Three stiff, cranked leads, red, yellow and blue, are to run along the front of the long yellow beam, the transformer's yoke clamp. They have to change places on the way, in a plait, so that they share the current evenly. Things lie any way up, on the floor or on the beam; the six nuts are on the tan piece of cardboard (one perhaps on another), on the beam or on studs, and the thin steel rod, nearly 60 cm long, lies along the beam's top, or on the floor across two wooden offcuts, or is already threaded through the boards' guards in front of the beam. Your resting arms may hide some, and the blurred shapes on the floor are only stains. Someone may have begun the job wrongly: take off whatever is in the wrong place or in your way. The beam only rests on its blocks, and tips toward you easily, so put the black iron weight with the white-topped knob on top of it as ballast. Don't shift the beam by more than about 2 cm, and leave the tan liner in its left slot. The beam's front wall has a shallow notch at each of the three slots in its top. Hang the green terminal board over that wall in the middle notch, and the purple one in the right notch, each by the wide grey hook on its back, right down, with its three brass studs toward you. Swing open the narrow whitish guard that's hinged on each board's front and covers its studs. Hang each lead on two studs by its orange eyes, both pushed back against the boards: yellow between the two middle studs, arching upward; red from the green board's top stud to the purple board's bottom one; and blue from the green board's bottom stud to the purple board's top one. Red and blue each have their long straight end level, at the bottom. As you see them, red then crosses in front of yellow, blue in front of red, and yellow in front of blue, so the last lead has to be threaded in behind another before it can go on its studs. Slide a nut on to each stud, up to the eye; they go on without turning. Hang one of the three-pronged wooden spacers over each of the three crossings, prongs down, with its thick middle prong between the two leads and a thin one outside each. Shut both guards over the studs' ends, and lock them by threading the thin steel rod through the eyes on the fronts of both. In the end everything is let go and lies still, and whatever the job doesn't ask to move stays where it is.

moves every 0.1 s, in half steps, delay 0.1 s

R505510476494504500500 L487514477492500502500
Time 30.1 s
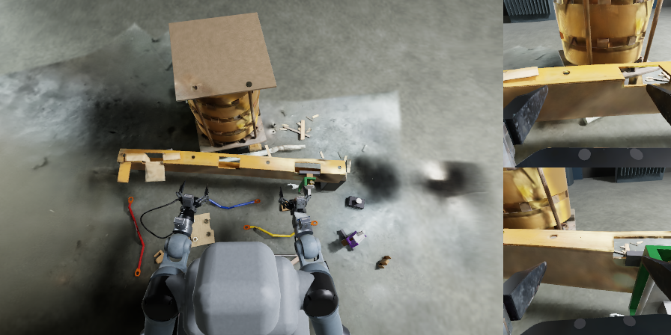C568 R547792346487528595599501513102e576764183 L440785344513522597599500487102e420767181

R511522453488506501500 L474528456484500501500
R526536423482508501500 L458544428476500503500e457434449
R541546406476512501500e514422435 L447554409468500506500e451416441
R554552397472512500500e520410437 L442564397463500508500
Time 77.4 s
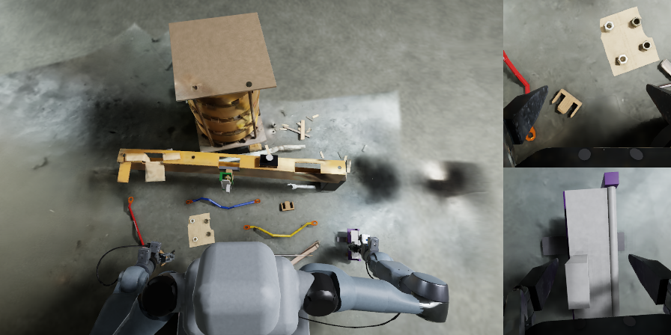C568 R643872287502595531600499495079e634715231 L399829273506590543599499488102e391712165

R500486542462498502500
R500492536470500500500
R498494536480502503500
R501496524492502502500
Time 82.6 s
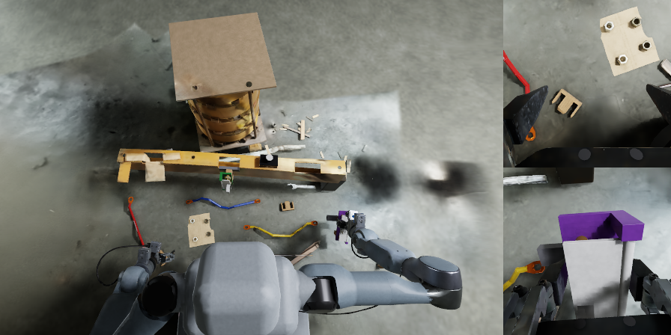C568 R620846317504588548600498495054e635699241 L399829273506590543599499488102e391712165

R407430557546498501490
R409430557546498501490
R407430557546498503490
R410428561548500503490
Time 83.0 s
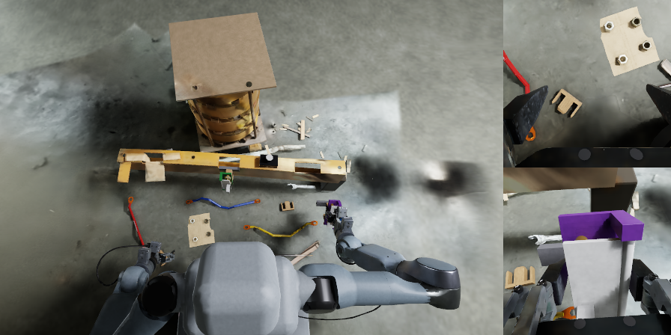C568 R603830331504566575600498496054e635703240 L399829273506590543599499488102e391712165

R412428561548500501490
R414426565546500501490
R418422567546502503490
R428430562540502502490
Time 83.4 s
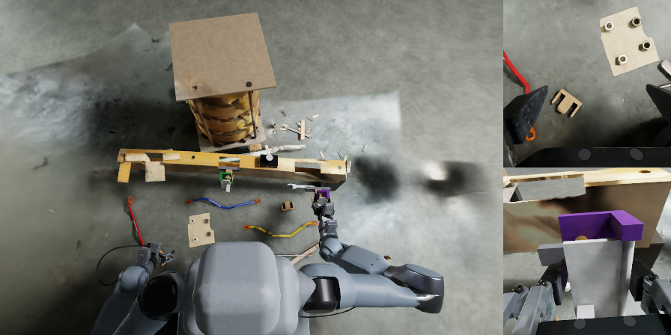C568 R586814343504537593600498496054e633719235 L399829273506590543599499488102e391712165

R441442553534500502490e468596468
R460454542526500499490e470576470
R474468527518502501490
R487486513510502501490
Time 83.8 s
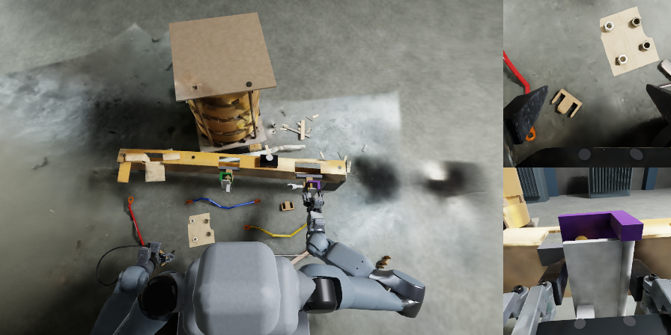C568 R574803353504516599600499496054e628736230 L399829273506590543599499488102e391712165

R496494506
R500496502
R500494502
R498494502
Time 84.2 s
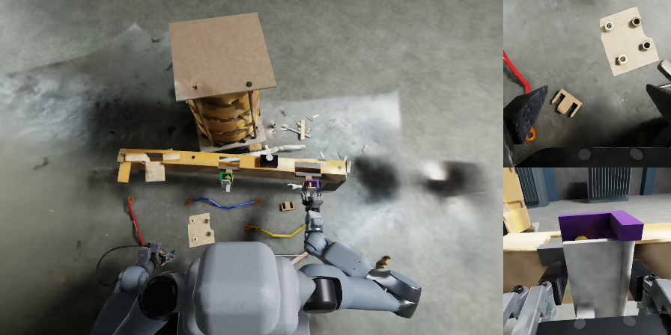C568 R574802354504513599600499496054e627739230 L399829273506590543599499488102e391712165

R498494502
R498496502
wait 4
R500496502
R498494504
R498494504498500502490
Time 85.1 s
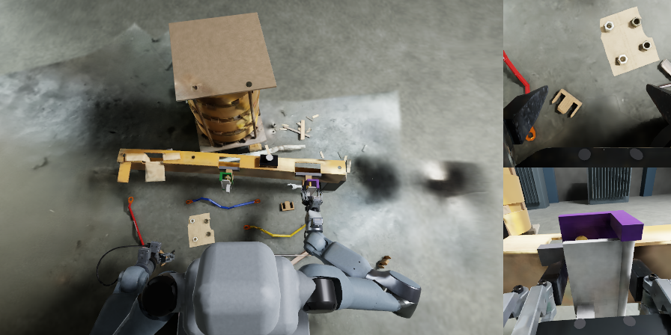C568 R573801355504513599600500496054e627739230 L399829273506590543599499488102e391712165

R500494504
R500496506
R500498508e495510490
R501502510e493514488
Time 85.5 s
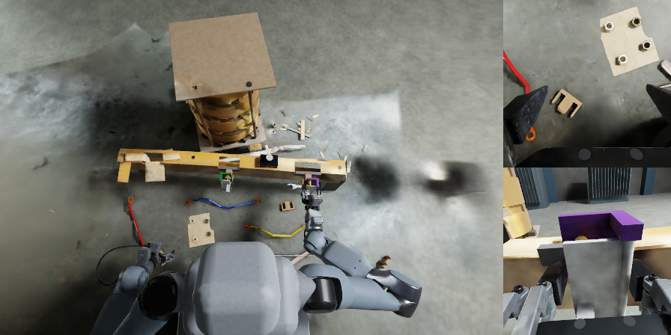C568 R573800356504513599600501496054e627739230 L399829273506590543599499488102e391712165

R504504508
R502502506
R502502504
R502502504
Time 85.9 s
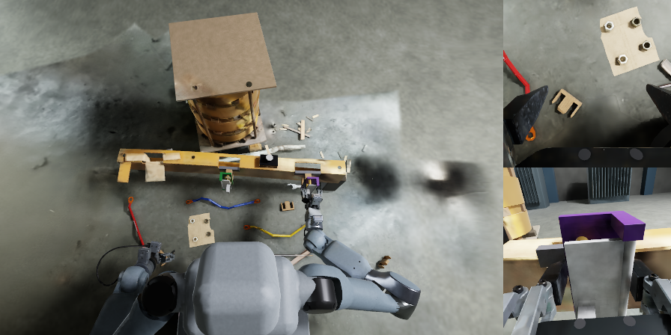C568 R573800357504513599600501496054e626740229 L399829273506590543599499488102e391712165

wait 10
R502504500
R504504496
R504504500
R504504506
R504506506
R504504504e494508494
R502504502e494508492
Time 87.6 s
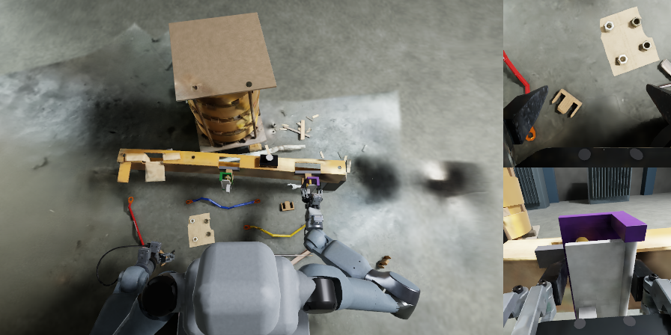C568 R573800357504513599600501496054e626740229 L399829273506590543599499488102e391712165

R502504500
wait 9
R502504498
R504504494
R506504494
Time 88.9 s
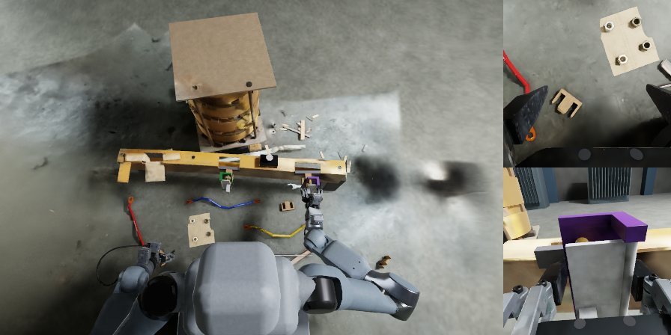C568 R573800357504513599600501496054e625741228 L399829273506590543599499488102e391712165

R508504496
R508502500
R504502504e495508490
R502504506e493512488
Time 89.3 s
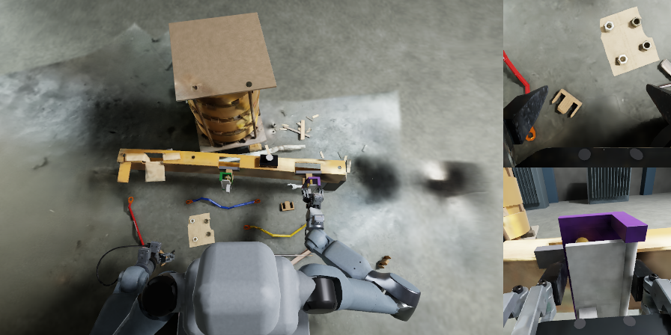C568 R574800357504513599600501496054e625741227 L399829273506590543599499488102e391712165

R502504504
R502504502
hold
hold
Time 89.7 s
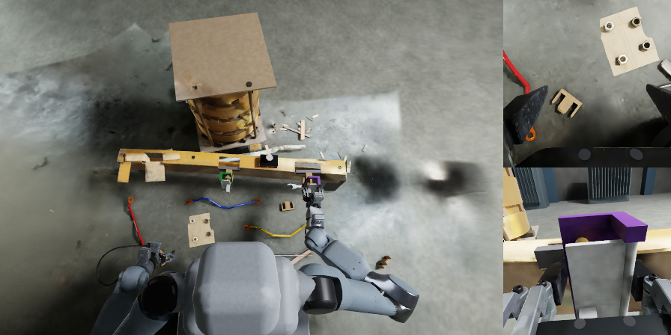C568 R574801358504513599600501496054e625742226 L399829273506590543599499488102e391712165

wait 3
R500502500500504500490
R500502502498508500490
R500502504498508500490
R498504504500508500490
R498508502
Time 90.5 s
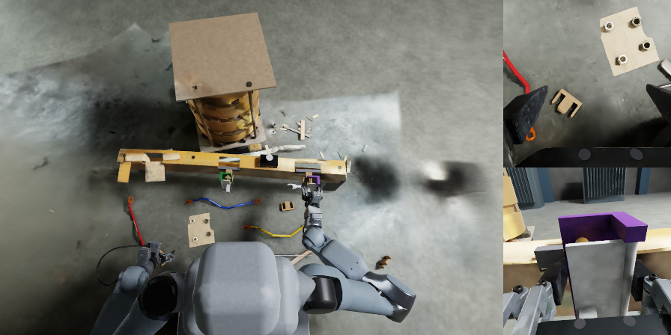C568 R574801359508514599600500492054e623745226 L399829273506590543599499488102e391712165

R500512502
R500510502
R500510500
R500512500
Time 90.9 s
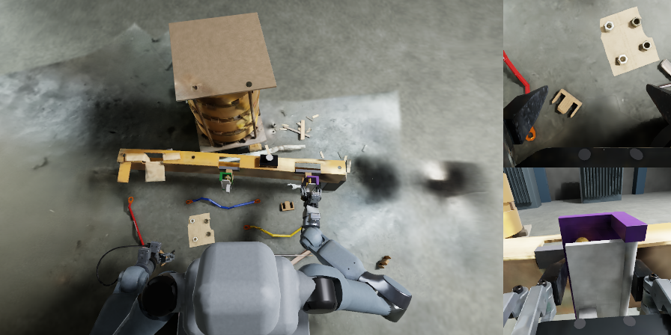C568 R574803359510514599600500490054e621748226 L399829273506590543599499488102e391712165

R500514500
R500512500
R500512500
R500512500
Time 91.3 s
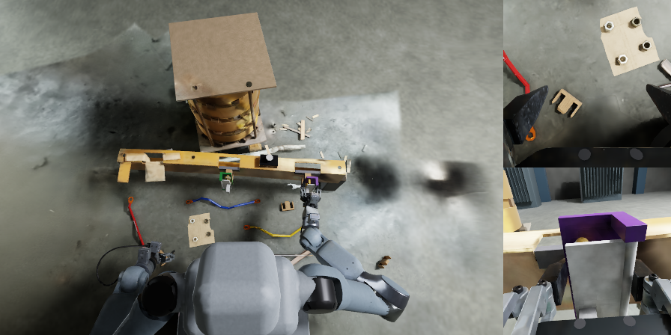C568 R574806359510514599600500490054e620749225 L399829273506590543599499488102e391712165

R500512500
R500508500e491512489
R500508500e492510492
R500508500
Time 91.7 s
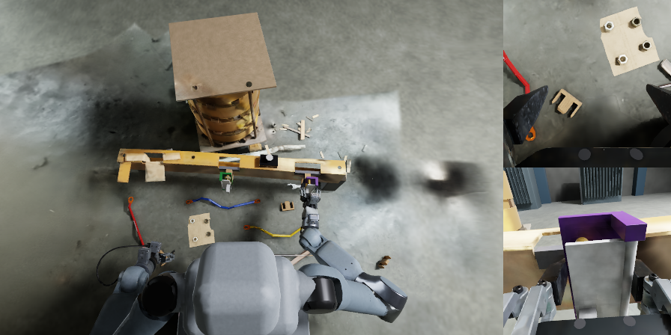C568 R574806359510513599600501490054e619751225 L399829273506590543599499488102e391712165

R500508500
R500508500
R500508500
R500508500
R500508500
R500508500
R500508500
R500508500
R500508500
R500508500
R500504500498500500520
R500502502498500500520
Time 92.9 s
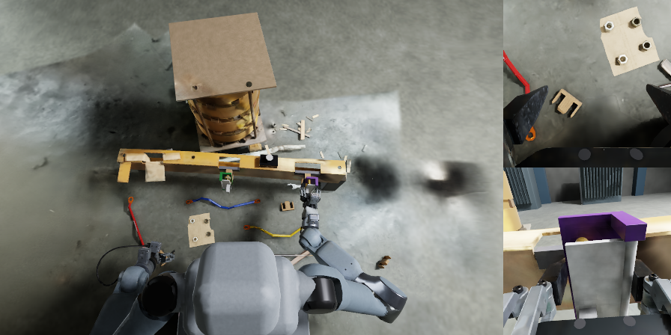C568 R574807359510513599599501490056e619751224 L399829273506590543599499488102e391712165

R500498500500500500515 Le483488511
Le483488511
hold
hold
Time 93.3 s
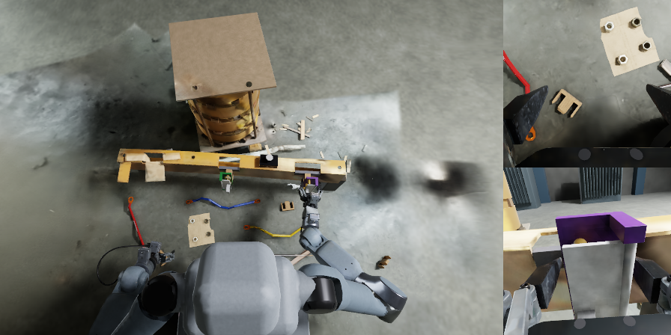C568 R574807360510513599599501490072e619751224 L399829273506590543599500488102e389711166

R495498480
R494496460
R492496433 Le475480519
R491494417 Le469476522
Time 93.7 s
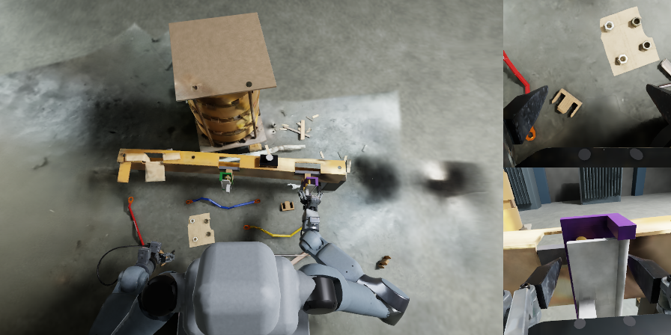C568 R574805354510512599599500490072e620749222 L399829273506590543599499488102e389710166

R492498435e504476462 L500502496
R492502459e498490468
R497498474
R497498476 Le473478522
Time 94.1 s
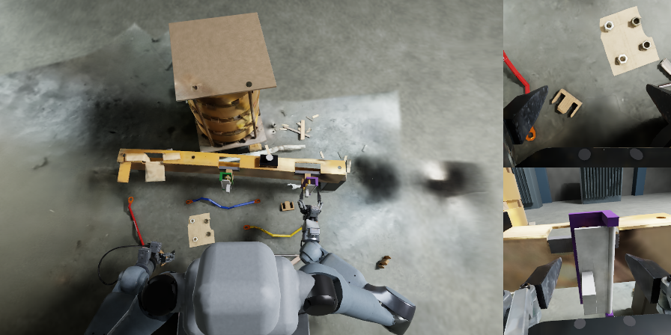C568 R573804344510513599600500490072e621744217 L399829273506590543599500487102e386708169

R497498480 Le468474526
R497500482
R483492477498502504460e489502473 L519496517506500498500
R470484470498504508460e484508465 L538490534514500499500
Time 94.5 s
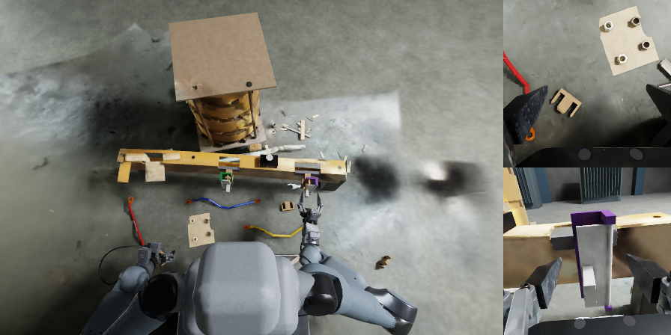C568 R572804340510513599599501490067e621743214 L400829273506590543599500487102e383706171

R464514464496506504460 L571484556522500495460
R468550462492506496460 L592482567528500494460e493546512
R476562473492504496470 L606478576532500494460
R481548487496502498486e467536482 L610478576535500492460
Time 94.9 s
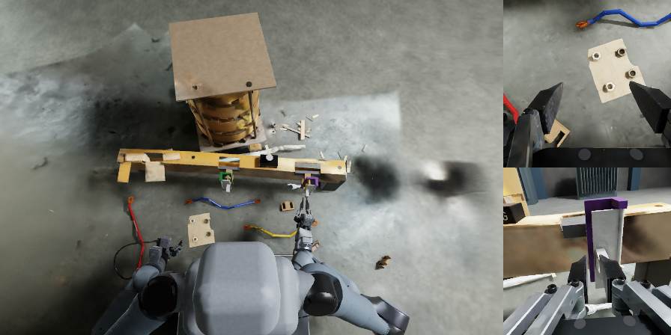C568 R565808333513516598599501487007e616748208 L413826285507581558599501487066e384714171

R490526495 L612476578535500490460
R498512498 L608480574533498492460
L606482576535498492468
L604482574535498492482
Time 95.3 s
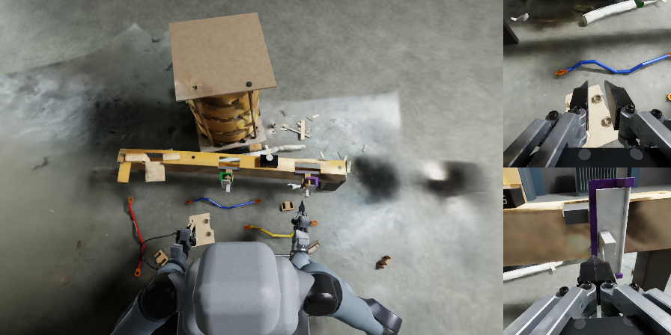C568 R564813332514517597599500486000e612752206 L435821302510563577599501486011e389733174

L600484572533498492500
L600484572533500492500
L598486570533500492500
L594488569530498494500e576590538
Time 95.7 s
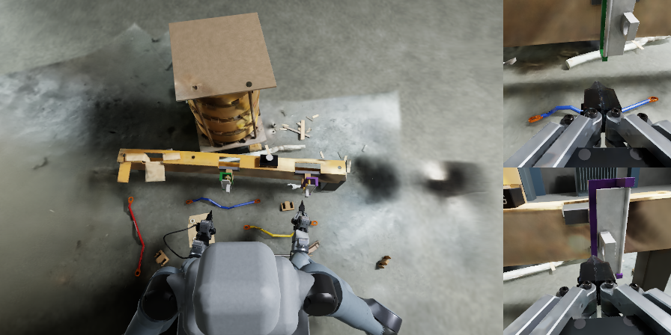C568 R564813333514517597599500486000e612752206 L454817317513544589599501486000e400753178

L581494559526498493500e570574540
L567496550522498493500
L546502535516498497500
L533502524512498497500
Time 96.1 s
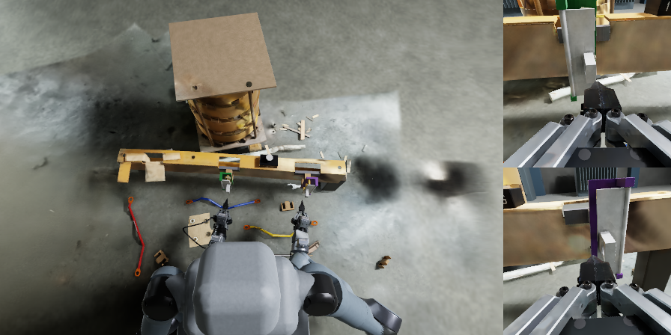C568 R564813333514517597599500486000e612752206 L475812332514521597599500485000e416770186

L510506509
Re494502492 L494510498e485502509
Re494502492 L486508493e480496505
L486508491
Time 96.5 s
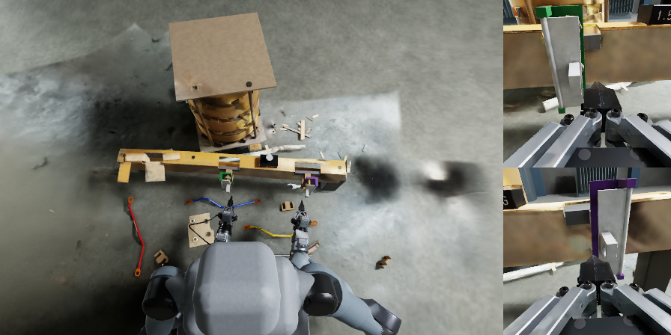C568 R564812333514517598599500486000e612752206 L479812335515517597599500485000e419773190

L486508491
L486508491
L490506493
L494504496
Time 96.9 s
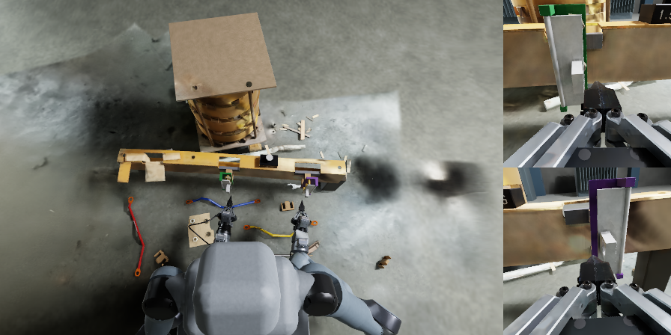C568 R564813333514517598599500486000e612752205 L478813334514517598599500486000e418773190

L496502498
hold
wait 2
R504504534 L504506532
R508510569 L510512567
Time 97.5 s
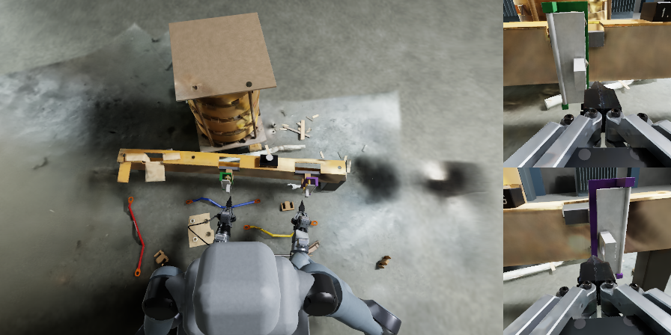C568 R564813333514518597599500486000e611753206 L477813335514518597599499486000e417773191

R511500559 L507506558
R506496528 L502502528
R510502505 L492504506e471500520
R518500497500496502500 L484500501500502500500e457494518
